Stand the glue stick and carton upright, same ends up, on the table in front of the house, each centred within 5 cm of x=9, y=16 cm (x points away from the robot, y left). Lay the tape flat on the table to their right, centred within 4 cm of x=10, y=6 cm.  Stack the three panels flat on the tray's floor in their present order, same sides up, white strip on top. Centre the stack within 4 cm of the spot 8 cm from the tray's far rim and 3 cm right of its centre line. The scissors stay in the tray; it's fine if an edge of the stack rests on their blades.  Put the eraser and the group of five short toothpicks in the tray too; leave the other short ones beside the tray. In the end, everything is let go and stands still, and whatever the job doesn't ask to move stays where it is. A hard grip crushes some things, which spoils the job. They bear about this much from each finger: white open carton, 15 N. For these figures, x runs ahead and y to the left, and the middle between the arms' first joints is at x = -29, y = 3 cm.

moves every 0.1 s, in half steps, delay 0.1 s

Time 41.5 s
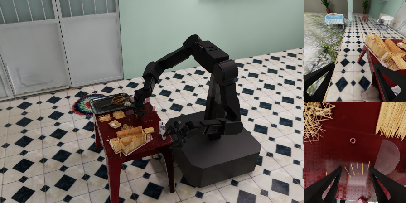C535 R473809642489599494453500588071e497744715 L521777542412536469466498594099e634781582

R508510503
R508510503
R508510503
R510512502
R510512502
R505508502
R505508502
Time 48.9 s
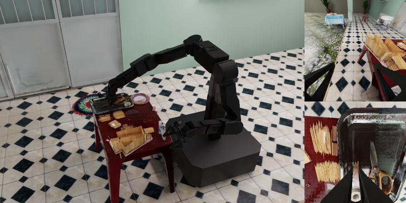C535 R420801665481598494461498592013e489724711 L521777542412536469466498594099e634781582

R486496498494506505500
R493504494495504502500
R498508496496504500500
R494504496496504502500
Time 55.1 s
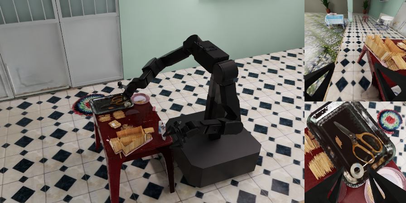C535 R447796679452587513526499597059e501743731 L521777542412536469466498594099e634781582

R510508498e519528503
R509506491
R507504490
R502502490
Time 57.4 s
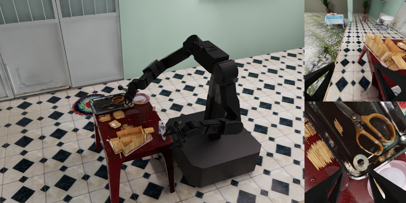C535 R453800674470595504523503597059e503747731 L521777542412536469466498594099e634781582

R486522537505506498500
R495526533505506498500
R498526525503504497500
R496518520e514518502
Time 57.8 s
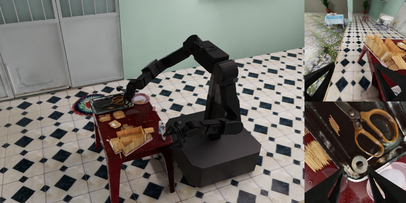C535 R451803676474596504523502597059e502746731 L521777542412536469466498594099e634781582

R496516520e514520502
R497520512
R500520504
R498514505
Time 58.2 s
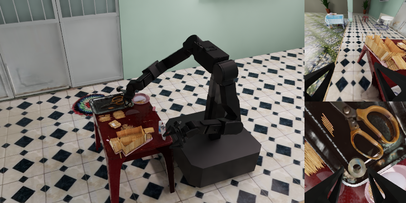C535 R451806678475597505524502597059e504749731 L521777542412536469466498594099e634781582

R497510508
R497508508
R498504505
R499504507
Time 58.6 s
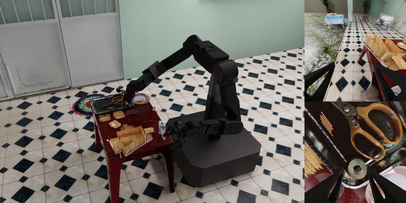C535 R451807678475597505524502597059e505749731 L521777542412536469466498594099e634781582

R499504507
R499504507
R499504507
R498502505
R498502505
R497500503
hold
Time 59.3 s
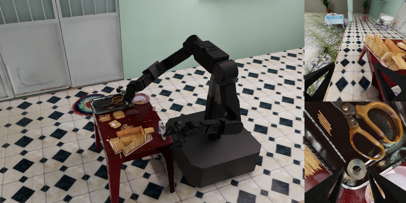C535 R451807678475597505525501597059e505749731 L521777542412536469466498594099e634781582

hold
R499500503503500501480
R499500503503500501480
R500500500500500500489
R500500500500500500495
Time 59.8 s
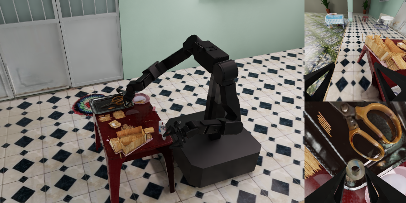C535 R451807678475597505525501597045e505749731 L521777542412536469466498594099e634781582

R500500500500500500495
R500500500500500500495
R500500500500500500505
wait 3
R497474497
R492446497
R493418484502492504500
R492400477501488508500
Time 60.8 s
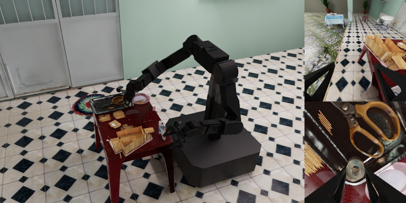C535 R452803677478597505526500597045e503747730 L521777542412536469466498594099e634781582

R511430466501476508500
R531466457501466506500
R536492468503474501500
R538498467503476501500
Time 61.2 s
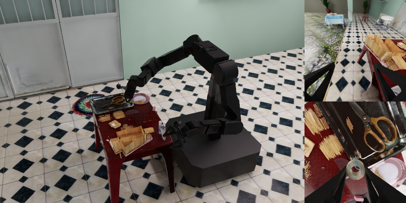C535 R455792668475597502512501599045e498740729 L521777542412536469466498594099e634781582

R542500457501470502500
R545498453501470502500
R548500445501472502500e489488481
R554502436498466501500e488490473
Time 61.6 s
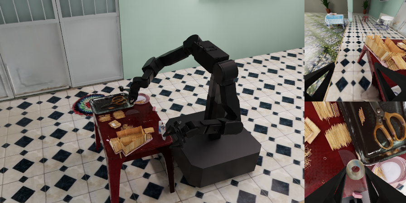C535 R461793663474597499496500600045e498740728 L521777542412536469466498594099e634781582

R549494438498468501500
R545490440498470501500
R551494437500468500500
R548494441498470501500
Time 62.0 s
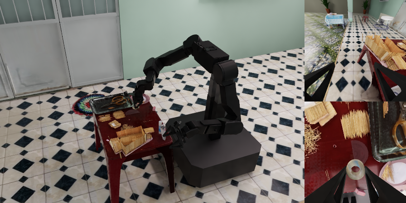C535 R470795653475597495478499597045e497740723 L521777542412536469466498594099e634781582

R549494438498470501500
R548494441499468503500
R545494444499470503500
R546492442498470501500e487484462
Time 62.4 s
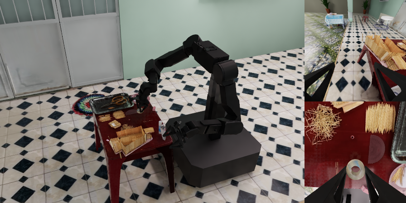C535 R479796642477597490460500592045e496740717 L521777542412536469466498594099e634781582

R548494441499468503500e486482460
R544492447498472501500
R551496444498470501500
R552498446500468500500
